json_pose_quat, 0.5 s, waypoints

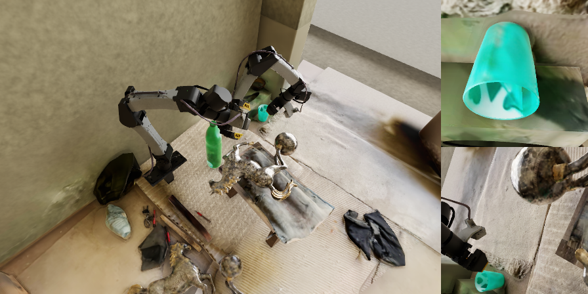R 254 35 475, 42 71 -57, 31 -70 -64, 92. L 132 471 167, -44 0 -90, 6 -100 -3, 94. Camera 656 -494 1197, -42 42 -80, 71 71 0
{"right": {"position": [0.254, 0.035, 0.475], "rotation": [0.381, -0.884, -0.059, -0.265], "gripper": 0.092}, "left": {"position": [0.132, 0.471, 0.167], "rotation": [0.009, -0.974, -0.031, 0.224], "gripper": 0.094}}

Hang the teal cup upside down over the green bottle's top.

{"right": {"position": [0.367, 0.041, 0.495], "rotation": [0.573, -0.779, 0.171, -0.187], "gripper": 0.093}, "left": {"position": [0.111, 0.478, 0.139], "rotation": [-0.006, -0.965, 0.001, 0.261]}}
